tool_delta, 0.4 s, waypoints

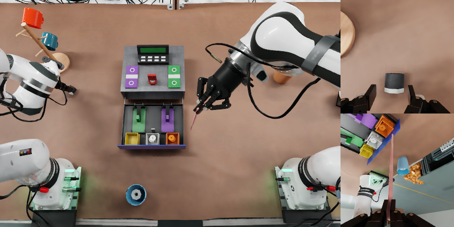R 82 648 260, -59 66 -47, 64 1 -77, 7. L -521 968 507, 11 96 26, 91 0 -41, 56. Camera 1033, -1 93 36, 100 1 0

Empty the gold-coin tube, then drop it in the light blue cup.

R500500500500500500493 L498502502499500500499
